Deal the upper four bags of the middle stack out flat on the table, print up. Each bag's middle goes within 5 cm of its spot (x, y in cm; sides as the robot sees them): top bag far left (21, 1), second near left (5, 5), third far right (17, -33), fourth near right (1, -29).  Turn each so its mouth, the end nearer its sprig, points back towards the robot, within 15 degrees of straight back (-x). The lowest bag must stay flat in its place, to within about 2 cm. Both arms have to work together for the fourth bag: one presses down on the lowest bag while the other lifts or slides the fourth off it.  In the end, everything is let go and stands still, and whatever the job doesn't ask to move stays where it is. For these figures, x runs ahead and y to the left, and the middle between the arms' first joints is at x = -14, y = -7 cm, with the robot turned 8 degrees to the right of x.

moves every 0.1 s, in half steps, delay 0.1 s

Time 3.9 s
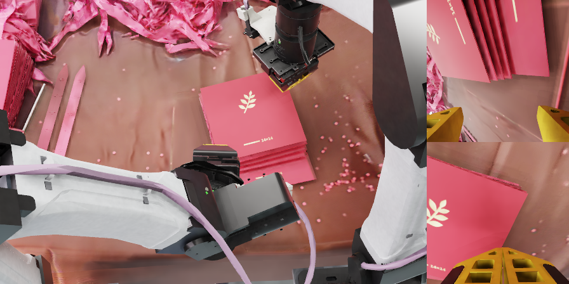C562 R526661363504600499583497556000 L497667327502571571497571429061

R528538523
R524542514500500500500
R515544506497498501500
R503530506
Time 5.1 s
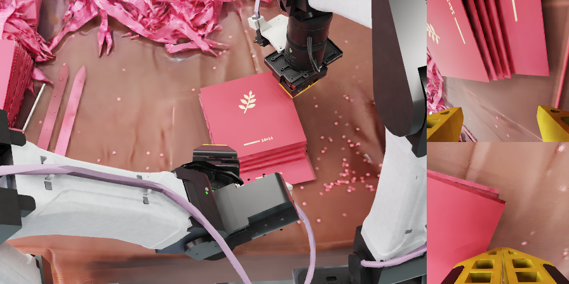C562 R531668365504600499582497557000 L497667327502571571497571429061

hold
hold
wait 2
R498498499500500500540
R498498499500500500540
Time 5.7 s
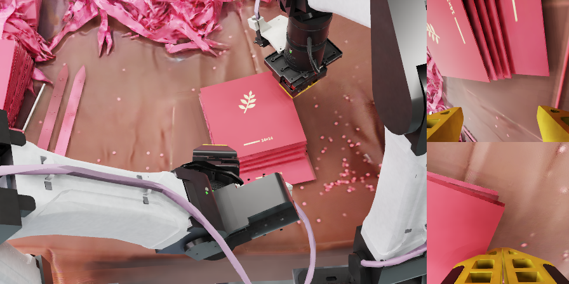C562 R531669365504600499582497557007 L497667327502571571497571429061

R500498500500500500540
R498498499500500500540
R498500499500500500540
R498500499500500500529
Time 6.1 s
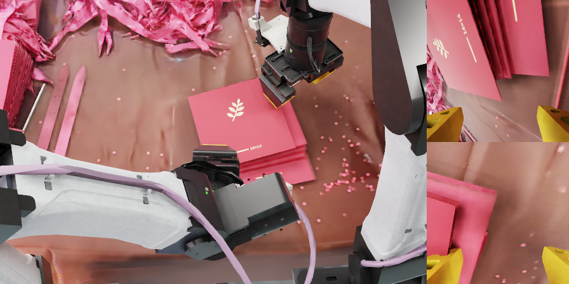C562 R531669365504600499582497557073 L497667327502571571497571429061

R498498499500500500513
R498500499500500500505
hold
hold
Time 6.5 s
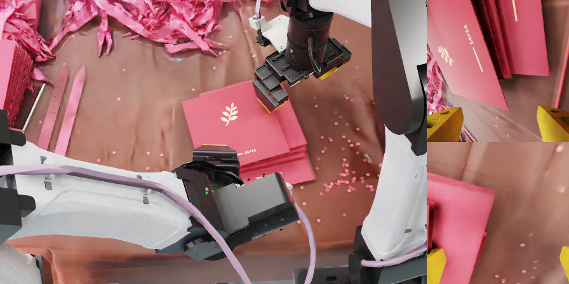C562 R532669365504600500582497557093 L497667327502571571497571429061

hold
L493502501498492499500
L486504501498486499500
R494500494 L486506501498478499500
R487500490 L493506505501472498500
R481500485 L504502509503474499500
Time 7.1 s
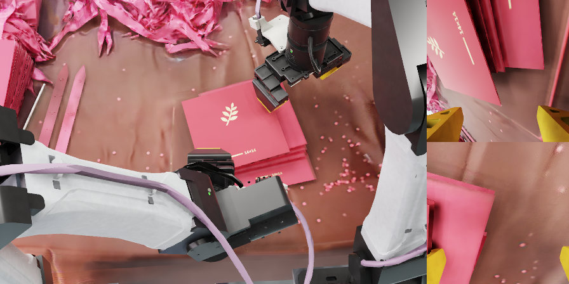C562 R531669365504600500582497557093 L494669326496572569501569428061

R474502481 L514496512505476496500
R473502478 L514490512506484497500
R473502478 L510488510506488497500
R482500483 L506486510507494499500
